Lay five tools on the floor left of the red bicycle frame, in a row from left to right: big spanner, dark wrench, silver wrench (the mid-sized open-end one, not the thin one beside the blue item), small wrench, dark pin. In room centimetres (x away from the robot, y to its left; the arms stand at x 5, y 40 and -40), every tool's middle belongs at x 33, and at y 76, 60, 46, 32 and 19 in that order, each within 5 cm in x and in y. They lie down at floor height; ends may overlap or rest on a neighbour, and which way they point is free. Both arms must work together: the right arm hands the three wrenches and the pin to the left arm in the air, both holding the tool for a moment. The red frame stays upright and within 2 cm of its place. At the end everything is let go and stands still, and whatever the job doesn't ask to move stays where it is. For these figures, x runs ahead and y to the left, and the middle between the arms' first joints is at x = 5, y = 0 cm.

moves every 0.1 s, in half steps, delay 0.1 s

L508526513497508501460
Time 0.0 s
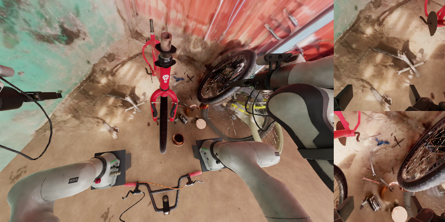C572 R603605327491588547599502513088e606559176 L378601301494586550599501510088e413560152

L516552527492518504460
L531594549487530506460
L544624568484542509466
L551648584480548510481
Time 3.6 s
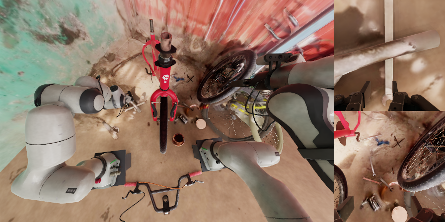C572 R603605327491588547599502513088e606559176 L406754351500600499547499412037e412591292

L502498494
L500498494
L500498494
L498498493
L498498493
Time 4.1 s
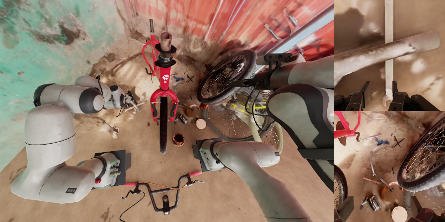C572 R603605327491588547599502513088e606559176 L407754352500600500546499411037e412591292

L499498496
hold
hold
hold
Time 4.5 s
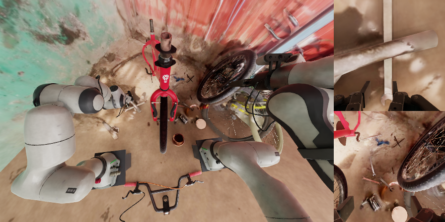C572 R603605327491588547599502513088e606559176 L407754351500600499546499411037e412590292

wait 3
L530504513
L557508524
L592514541
L617520554
L621528560
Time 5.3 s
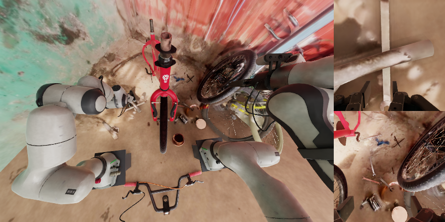C572 R603605327491588547599502513088e606559176 L414753353501600500545500411037e415591292

L614536561
L571550551
L530560540499496504500
L499570532499496504500
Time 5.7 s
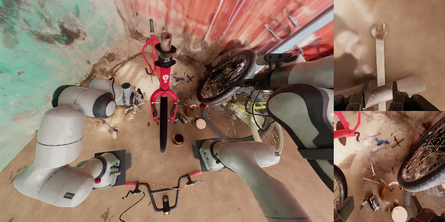C572 R603605327491588547599502513088e606559176 L431753358502600500545499411037e424594291

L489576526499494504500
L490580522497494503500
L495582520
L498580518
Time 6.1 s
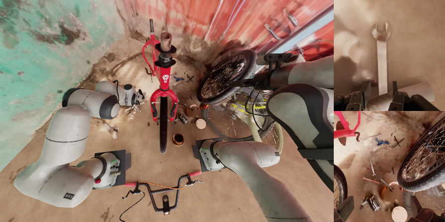C572 R603605327491588547599502513088e606559176 L431762360501600500545500411037e425602292

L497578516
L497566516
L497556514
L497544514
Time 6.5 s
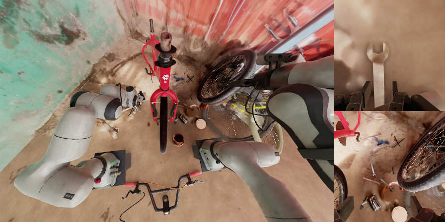C572 R603605327491588547599502513088e606559176 L431770361500600500545500411037e425610292

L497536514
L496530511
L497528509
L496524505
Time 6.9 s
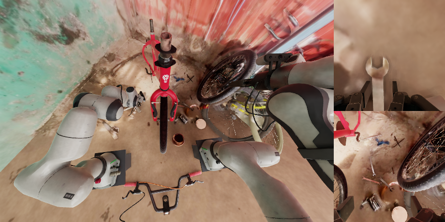C572 R603605327491588547599502513088e606559176 L431772362500600501545500411037e425613293

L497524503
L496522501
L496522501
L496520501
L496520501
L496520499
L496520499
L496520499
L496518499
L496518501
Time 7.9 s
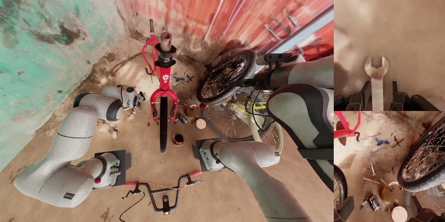C572 R603605327491588547599502513088e606559176 L431773361500600500545500411037e425614293

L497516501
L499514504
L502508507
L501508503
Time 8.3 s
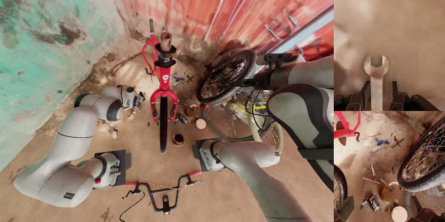C572 R603605327491588547599502513088e606559176 L431774361500600499547499412037e424615293

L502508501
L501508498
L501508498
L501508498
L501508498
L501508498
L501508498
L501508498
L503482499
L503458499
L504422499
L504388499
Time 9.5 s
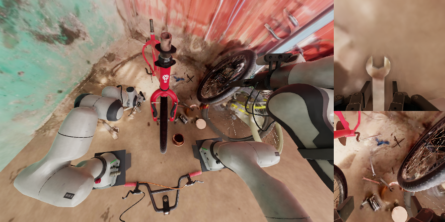C572 R603605327491588547599502513088e606559176 L431774362500600500547499412037e424614293

L499360491
L493346478
L461370454
L428398434
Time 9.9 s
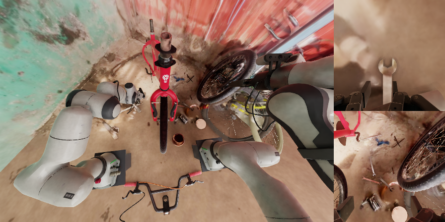C572 R603605327491588547599502513088e606559176 L432760366501600501547501412037e423604292

L401438420
L387462418497504501500
L387476422
L394480427503506499500
